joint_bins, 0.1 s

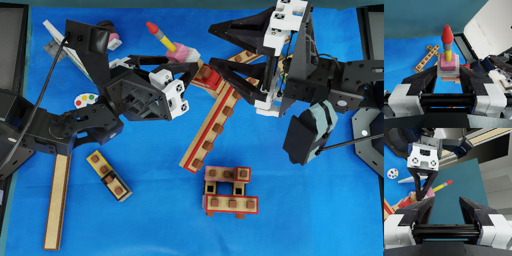R joints 8 -20 24 -72 28 7, 35 -26 375, 32 93 -21, 41 6 91, 48. L joints -14 -7 21 75 53 -129, 52 27 292, 63 -70 -34, -46 -69 56, 37. Camera -163 15 770, 23 -1 -97, 0 -100 1

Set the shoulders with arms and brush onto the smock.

135 132 124 132 141 122 189 128 128 128 128 128 128 0
